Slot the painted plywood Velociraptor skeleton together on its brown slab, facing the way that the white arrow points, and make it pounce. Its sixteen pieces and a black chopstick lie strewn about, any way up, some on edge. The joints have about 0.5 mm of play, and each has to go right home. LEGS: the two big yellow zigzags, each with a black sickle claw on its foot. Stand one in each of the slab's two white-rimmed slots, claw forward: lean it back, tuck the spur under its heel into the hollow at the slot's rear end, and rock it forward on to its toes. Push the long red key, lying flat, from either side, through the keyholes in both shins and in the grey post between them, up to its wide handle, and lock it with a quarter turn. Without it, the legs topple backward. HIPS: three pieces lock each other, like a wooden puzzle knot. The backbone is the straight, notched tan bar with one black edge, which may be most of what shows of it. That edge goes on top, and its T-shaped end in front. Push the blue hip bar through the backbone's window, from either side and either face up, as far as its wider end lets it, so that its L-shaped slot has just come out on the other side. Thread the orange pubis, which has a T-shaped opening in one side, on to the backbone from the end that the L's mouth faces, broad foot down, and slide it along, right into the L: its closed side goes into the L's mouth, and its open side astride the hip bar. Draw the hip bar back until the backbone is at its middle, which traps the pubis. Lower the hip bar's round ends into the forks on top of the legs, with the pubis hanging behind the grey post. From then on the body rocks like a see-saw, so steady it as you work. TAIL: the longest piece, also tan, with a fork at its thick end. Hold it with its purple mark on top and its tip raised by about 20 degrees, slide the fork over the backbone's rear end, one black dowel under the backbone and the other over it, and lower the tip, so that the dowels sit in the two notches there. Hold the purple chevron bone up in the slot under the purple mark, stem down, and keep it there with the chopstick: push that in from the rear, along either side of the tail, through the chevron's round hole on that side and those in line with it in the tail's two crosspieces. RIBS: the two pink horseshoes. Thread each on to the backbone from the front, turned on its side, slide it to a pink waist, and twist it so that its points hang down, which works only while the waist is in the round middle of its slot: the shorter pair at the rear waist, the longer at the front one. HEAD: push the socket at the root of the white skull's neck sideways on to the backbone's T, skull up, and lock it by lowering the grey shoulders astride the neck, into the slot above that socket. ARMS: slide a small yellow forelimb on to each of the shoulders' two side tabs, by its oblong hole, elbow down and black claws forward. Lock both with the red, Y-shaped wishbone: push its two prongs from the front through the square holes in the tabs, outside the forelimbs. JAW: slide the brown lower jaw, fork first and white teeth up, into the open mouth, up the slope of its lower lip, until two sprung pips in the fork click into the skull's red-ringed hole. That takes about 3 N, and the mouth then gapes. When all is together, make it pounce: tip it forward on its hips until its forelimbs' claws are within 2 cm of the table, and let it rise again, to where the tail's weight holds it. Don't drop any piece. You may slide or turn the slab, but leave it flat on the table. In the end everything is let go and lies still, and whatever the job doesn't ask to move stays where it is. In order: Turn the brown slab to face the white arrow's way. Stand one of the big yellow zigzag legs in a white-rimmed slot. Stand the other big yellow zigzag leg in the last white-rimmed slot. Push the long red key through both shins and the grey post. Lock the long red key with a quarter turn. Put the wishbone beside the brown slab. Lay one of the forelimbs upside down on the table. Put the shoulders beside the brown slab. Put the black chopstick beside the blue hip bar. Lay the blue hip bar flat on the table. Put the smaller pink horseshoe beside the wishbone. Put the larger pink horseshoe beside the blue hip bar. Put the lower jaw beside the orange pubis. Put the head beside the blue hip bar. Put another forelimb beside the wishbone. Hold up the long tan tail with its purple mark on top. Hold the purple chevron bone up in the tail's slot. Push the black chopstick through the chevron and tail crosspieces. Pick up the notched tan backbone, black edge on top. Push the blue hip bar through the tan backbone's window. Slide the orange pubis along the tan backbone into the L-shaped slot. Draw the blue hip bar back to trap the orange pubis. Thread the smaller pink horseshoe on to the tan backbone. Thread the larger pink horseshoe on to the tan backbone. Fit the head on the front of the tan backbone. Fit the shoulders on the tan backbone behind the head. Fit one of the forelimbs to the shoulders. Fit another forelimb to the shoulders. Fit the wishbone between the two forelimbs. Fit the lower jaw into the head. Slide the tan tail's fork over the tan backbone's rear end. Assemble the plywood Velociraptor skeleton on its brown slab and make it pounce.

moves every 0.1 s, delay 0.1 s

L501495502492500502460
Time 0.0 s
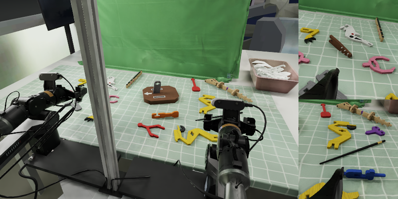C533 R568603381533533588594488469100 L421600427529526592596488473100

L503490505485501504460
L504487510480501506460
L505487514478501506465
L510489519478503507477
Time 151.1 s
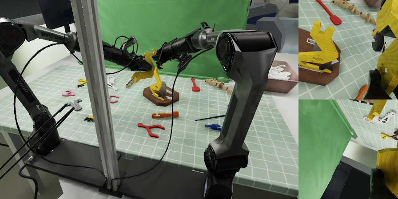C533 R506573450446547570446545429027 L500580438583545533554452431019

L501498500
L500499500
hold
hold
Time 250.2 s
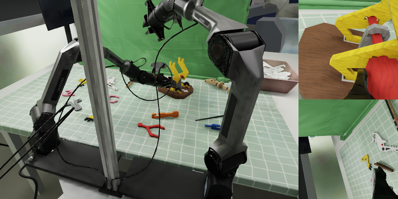C533 R496546450461553576535584459023 L529616471571543556569470435044

L499500498485501484490
L500500498486501484490
L500501498486501484490
L500500498486501484490
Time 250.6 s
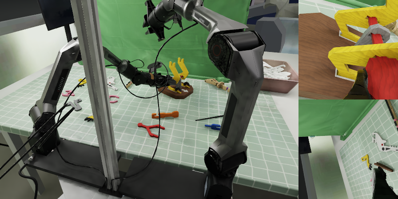C533 R496546450461553576535584459023 L529615471578539549563448442044

L500500498486501483490
L499500498490501488490
L499500499495501493490
L499500499498501497490
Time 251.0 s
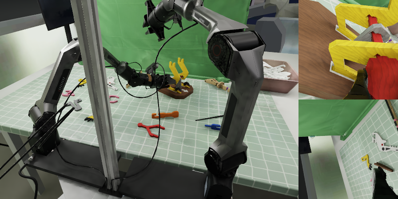C533 R496546450461553576535584459023 L529615470583533545554432450044

hold
hold
hold
hold
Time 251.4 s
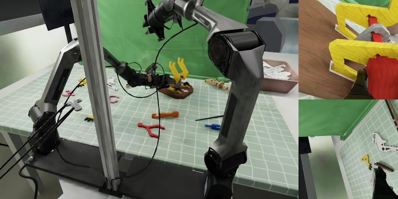C533 R496546450461553576535584459023 L529615470584533544553431450043

hold
hold
hold
hold
